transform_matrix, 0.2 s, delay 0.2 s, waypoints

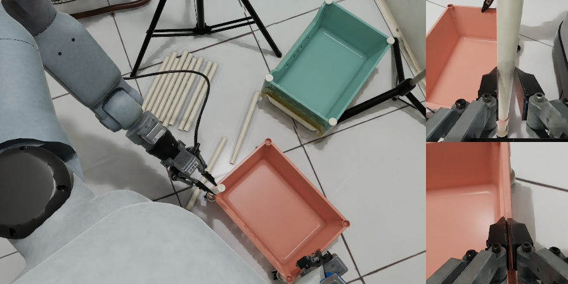R 265 -194 152, 55 6 -83, -8 -99 -12, 3. L 190 100 256, 8 -86 -50, -100 -9 0, 15. Camera 109 28 1209, 17 16 -97, 68 -73 0
right matrix: 0.829 -0.082 0.554 0.265 -0.137 -0.989 0.059 -0.194 0.543 -0.125 -0.831 0.152; gripper: 0.003
left matrix: 0.046 -0.996 0.081 0.190 -0.500 -0.093 -0.861 0.100 0.865 -0.001 -0.502 0.256; gripper: 0.015

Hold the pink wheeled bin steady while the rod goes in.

right matrix: 0.831 -0.080 0.551 0.265 -0.136 -0.989 0.062 -0.194 0.540 -0.126 -0.832 0.152; gripper: 0.000
left matrix: 0.045 -0.996 0.082 0.190 -0.479 -0.093 -0.873 0.107 0.876 0.000 -0.482 0.252; gripper: 0.000
